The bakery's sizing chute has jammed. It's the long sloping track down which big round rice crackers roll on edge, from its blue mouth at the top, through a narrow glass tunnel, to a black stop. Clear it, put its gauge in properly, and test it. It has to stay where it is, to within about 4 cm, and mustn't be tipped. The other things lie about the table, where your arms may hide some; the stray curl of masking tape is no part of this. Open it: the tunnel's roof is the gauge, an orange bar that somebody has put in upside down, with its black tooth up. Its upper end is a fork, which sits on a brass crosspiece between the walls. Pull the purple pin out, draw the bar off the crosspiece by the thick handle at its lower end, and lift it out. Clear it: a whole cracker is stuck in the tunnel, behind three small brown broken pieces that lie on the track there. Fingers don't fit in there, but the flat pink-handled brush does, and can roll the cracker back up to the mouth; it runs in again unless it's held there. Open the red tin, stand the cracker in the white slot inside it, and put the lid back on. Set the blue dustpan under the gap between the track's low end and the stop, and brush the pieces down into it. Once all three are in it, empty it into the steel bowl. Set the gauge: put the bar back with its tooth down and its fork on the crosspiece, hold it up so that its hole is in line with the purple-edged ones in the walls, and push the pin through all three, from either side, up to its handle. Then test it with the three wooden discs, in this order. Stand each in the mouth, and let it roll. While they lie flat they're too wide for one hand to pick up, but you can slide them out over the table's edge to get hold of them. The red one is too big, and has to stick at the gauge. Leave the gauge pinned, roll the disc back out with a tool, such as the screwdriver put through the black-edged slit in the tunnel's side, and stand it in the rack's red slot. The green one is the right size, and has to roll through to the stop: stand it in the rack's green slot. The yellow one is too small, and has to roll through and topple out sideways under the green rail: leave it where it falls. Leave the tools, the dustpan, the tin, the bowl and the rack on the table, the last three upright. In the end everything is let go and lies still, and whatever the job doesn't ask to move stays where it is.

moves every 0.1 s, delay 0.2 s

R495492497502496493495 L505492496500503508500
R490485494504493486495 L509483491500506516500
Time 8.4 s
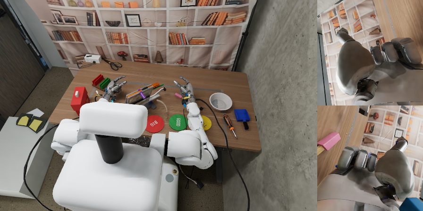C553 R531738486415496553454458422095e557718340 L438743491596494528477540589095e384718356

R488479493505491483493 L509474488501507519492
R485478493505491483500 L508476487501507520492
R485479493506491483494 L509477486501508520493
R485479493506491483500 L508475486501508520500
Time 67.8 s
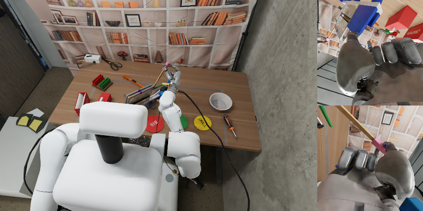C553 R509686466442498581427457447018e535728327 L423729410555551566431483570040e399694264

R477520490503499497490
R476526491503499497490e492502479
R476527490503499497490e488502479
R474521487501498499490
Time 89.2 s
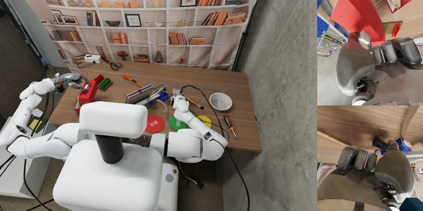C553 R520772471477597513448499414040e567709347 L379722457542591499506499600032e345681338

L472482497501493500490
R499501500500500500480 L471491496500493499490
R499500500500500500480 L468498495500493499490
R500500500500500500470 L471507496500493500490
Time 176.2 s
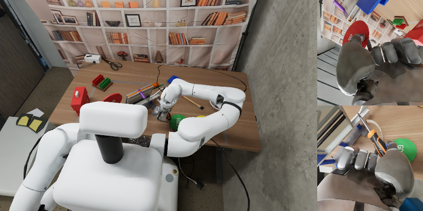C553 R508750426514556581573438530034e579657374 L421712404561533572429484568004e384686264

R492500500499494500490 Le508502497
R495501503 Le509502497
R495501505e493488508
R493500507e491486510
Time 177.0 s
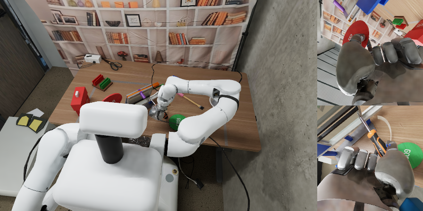C553 R502750428506558581569439539034e574651379 L421712404561533572429484568004e386686264

R496500504e495493505
R498500502e497493503
hold
hold
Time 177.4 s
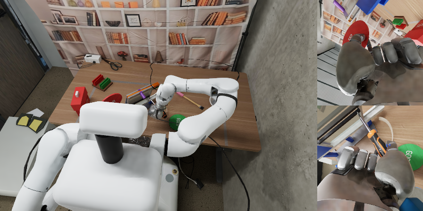C553 R501750429505558581569439539034e573650381 L421712404561533572429484568004e386686264

hold
hold
L496511501497499504499
L492522502494498509499
L488528502492497511499
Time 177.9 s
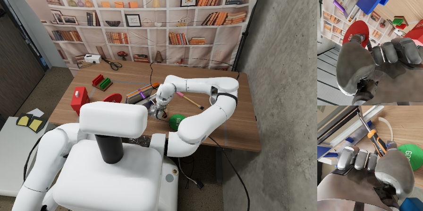C553 R501750429506558581569439539034e573649381 L421713404560535571429484568004e386686264

L488528502492497510499
L492527502492497510499
L495523502493498509499
L498517502495499506499
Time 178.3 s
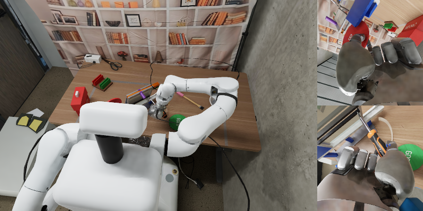C553 R501750429506558581569439539034e573649381 L417725405550553568429480568004e386686263

L500513503497499504499
L502512503497499503499
L501511503497498503499
L502506502
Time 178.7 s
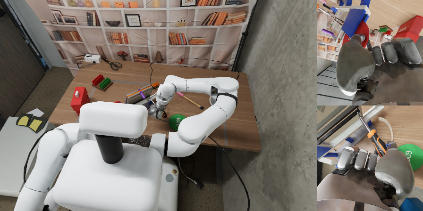C553 R501750429506558581569439539034e573649381 L416732406545560566430479568004e387688264

L503504503499500501499
L503506503
L504506504499499501499
L504506504
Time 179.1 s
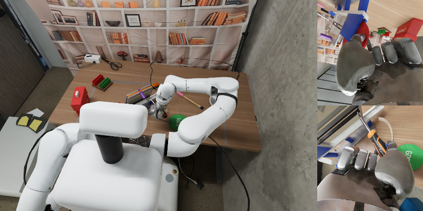C553 R501750429506558581569439539034e573649381 L417734407543562565430479568004e389690265

L503503502
hold
L500500500499500500535
L500500500499500500535
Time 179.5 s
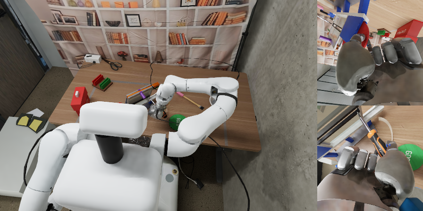C553 R501750429506558581569439539034e573649381 L418736408542563565429479567004e389691266

L500499500500500500523
hold
hold
hold
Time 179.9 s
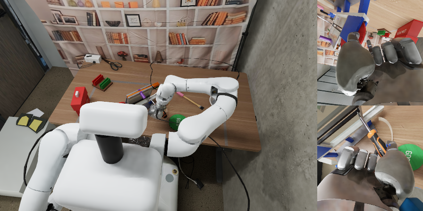C553 R501750429506558581569439539034e573649381 L418735408543563565429479567033e389691266

hold
hold
hold
hold
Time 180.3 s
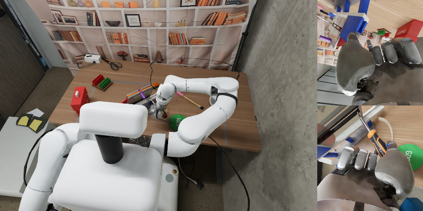C553 R501750429506558581569439539034e573649381 L418735408543563565429479567033e389691266

hold
hold
hold
hold
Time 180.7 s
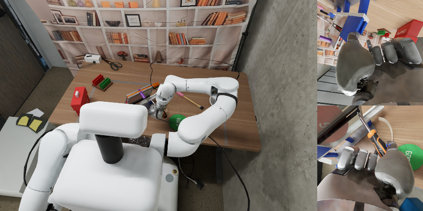C553 R501750429506558581569439539034e573649381 L418736408543563565429479567033e389691265

hold
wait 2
R499500501 L505489500500502498500
R498500501 L509479501501504496500
R497499504 L512472503501505494500
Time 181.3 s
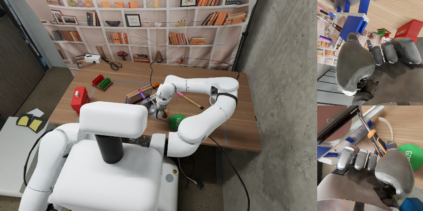C553 R501750429506558581569439539034e572649381 L419735408544563564430480568033e389691265

R496498506 L514472504501505494500
R497498505 L509482503501503496500
R497498505 L510488506501503497500
R497499505e496492503 L513491508501504496500
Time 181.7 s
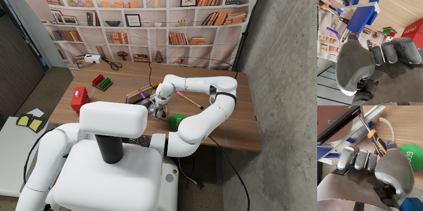C553 R500750431506558581569439539034e571649382 L423725409552559562432484572034e387690265

R497498505e496491503 L515488510502504496500
R500499503 L510492507501502497500
R501500502 L508495506501502497500
R499500502 L508497506501502497500
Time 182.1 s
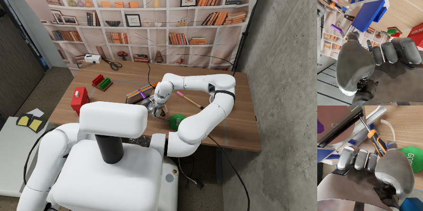C553 R498749432506558581569439539034e569647383 L427723412557556560435486575034e387692267

R499499503 L509497506
R499499502 L508497505500502498500
R499499502 L508497505
R498499503 L507496505501502498500
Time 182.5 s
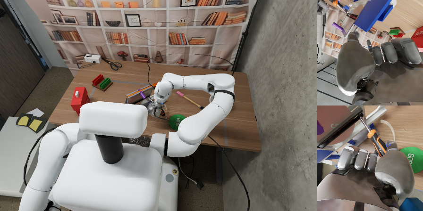C553 R498749433506558581569439539034e569647384 L430722413560554559436488576034e387695269

R498499503 L507496505
R499499502 L505498504
Re499495500 L503499502
Re500495500
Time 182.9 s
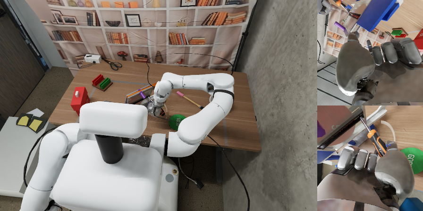C553 R498749433506558581569439539034e568646384 L432721415562553558437488577034e387696270

hold
hold
hold
hold
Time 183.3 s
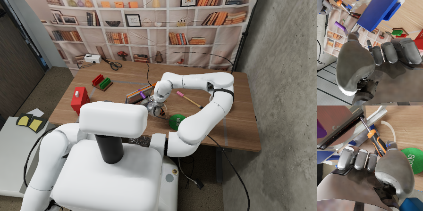C553 R497749434506558581569439539034e568646385 L433721415562553558437488577034e387697271

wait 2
R498499504
R495499507501500501490
R493498509
R492498509
R490498502
R489498497
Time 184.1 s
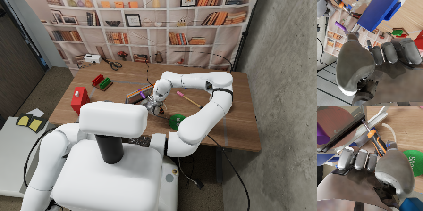C553 R495748437505557582569439538034e566645386 L433721415562553558437488577034e387697271

R488498492
R489498491
R486498488
R483497486
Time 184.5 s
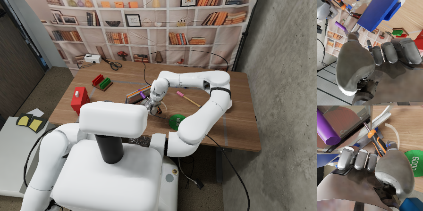C553 R492747435506557582570439538034e564646387 L433721415562553558437488577034e387697271

R479496482
R478496481
R476496480
R476496481
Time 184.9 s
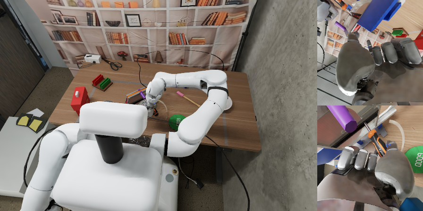C553 R485746429506557582570439538034e560646390 L433721415562553558437488577034e387697271

R476496481e484496508
R476496481
R480496483
R483497486
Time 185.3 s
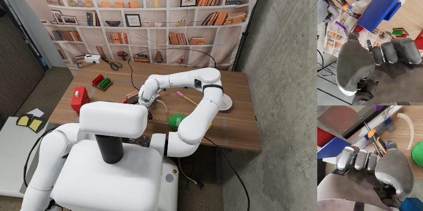C553 R475744421506558581570439538034e554645392 L433721415562553558437488577034e387697271

R486497489
R488497491
R490497493
R491498494
